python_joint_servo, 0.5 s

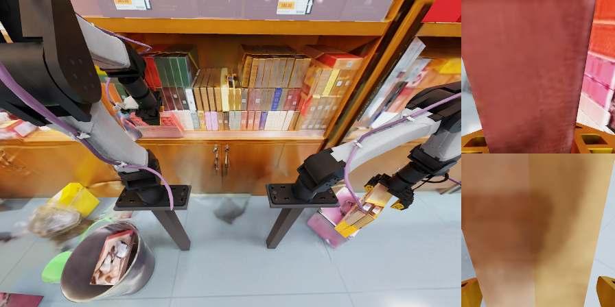R joints -81 143 86 -32 0 -24, 65 -640 368, 0 -1 -100, -84 -55 0, 79. L joints 12 71 50 -46 5 -79, 274 269 622, 40 -1 -92, 92 0 40, 35. Camera -252 5 928, 73 -3 -69, -2 -100 1
right.servo_j([-1.407, 2.504, 1.505, -0.567, -0.004, -0.422])
right.gripper.move(0.079)
left.servo_j([0.204, 1.231, 0.873, -0.809, 0.093, -1.381])
left.gripper.move(0.035)

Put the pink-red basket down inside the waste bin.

right.servo_j([-1.406, 2.382, 1.507, -0.695, -0.004, -0.421])
right.gripper.move(0.080)
left.servo_j([0.243, 1.078, 0.901, -0.995, 0.109, -1.344])
left.gripper.move(0.000)
